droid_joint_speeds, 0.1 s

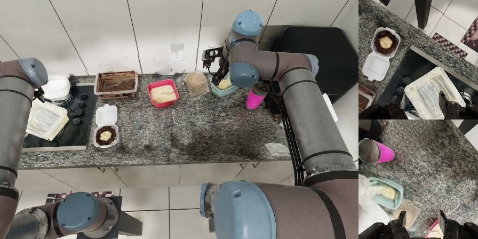R joints 83 -104 109 -111 -86 -54, 473 -214 315, 27 4 -96, -72 67 -18, 58. L joints 103 -104 109 -101 -90 -18, 377 528 300, 12 2 -99, -53 85 -4, 60. Camera -102 -18 932, 52 -2 -85, -4 -100 0

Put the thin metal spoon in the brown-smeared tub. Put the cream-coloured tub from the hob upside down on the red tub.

[0.48, 0.63, -0.33, -0.13, -0.24, -0.63, 0.33, 0.51, 0.71, -0.40, 0.15, -0.17, -0.21, 0.31]
